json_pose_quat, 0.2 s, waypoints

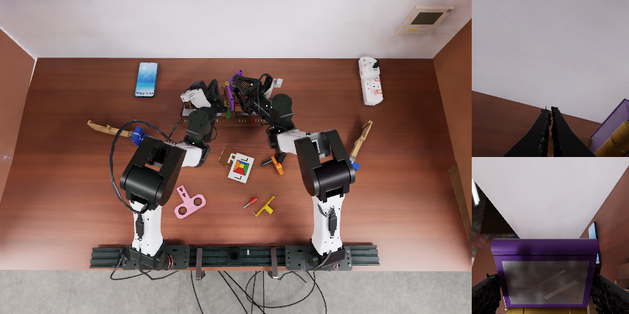R 526 2 168, 69 72 2, 2 1 -100, 64. L 527 74 171, 98 -19 5, -19 -88 44, 0. Camera 38 5 903, 31 0 -95, 0 -100 0
{"right": {"position": [0.526, 0.002, 0.168], "rotation": [0.662, -0.650, 0.260, -0.267], "gripper": 0.064}, "left": {"position": [0.527, 0.074, 0.171], "rotation": [0.229, 0.682, 0.092, 0.688], "gripper": 0.000}}

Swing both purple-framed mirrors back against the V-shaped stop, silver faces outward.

{"right": {"position": [0.525, 0.004, 0.169], "rotation": [0.664, -0.650, 0.258, -0.265], "gripper": 0.022}, "left": {"position": [0.527, 0.074, 0.173], "rotation": [0.233, 0.679, 0.090, 0.691]}}
